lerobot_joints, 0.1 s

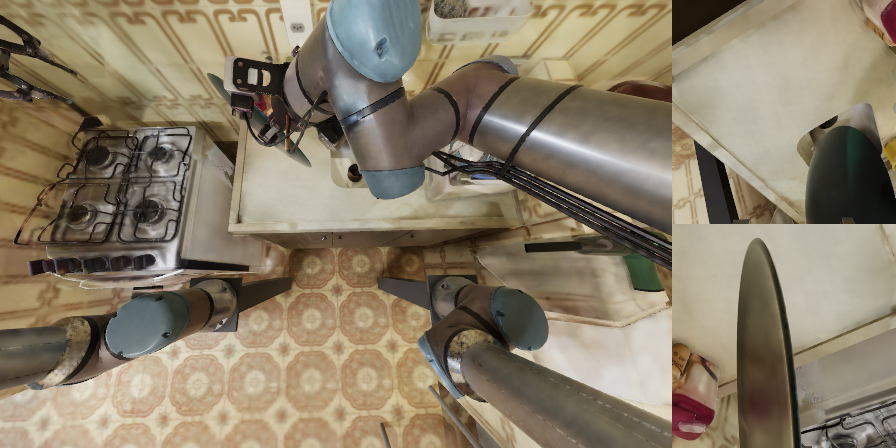R joints 123 -87 111 -152 -73 -19, 401 131 516, 35 57 -74, -86 51 0, 6. L joints 112 -79 82 -67 -132 154, 456 517 565, -5 -74 -67, 86 -38 35, 49. Camera 101 -1 857, 24 -1 -97, -1 -100 1
{"right_j1.pos": 123.4, "right_j2.pos": -87.3, "right_j3.pos": 110.8, "right_j4.pos": -152.1, "right_j5.pos": -73.2, "right_j6.pos": -19.3, "right_grip.pos": 7, "left_j1.pos": 111.9, "left_j2.pos": -79.5, "left_j3.pos": 82.3, "left_j4.pos": -67.3, "left_j5.pos": -132.2, "left_j6.pos": 154.5, "left_grip.pos": 56}

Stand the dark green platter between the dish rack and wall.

{"right_j1.pos": 117.5, "right_j2.pos": -98.8, "right_j3.pos": 111.3, "right_j4.pos": -130.7, "right_j5.pos": -77.7, "right_j6.pos": 0.7, "right_grip.pos": 1, "left_j1.pos": 112.2, "left_j2.pos": -79.0, "left_j3.pos": 81.3, "left_j4.pos": -66.5, "left_j5.pos": -132.0, "left_j6.pos": 154.9, "left_grip.pos": 57}
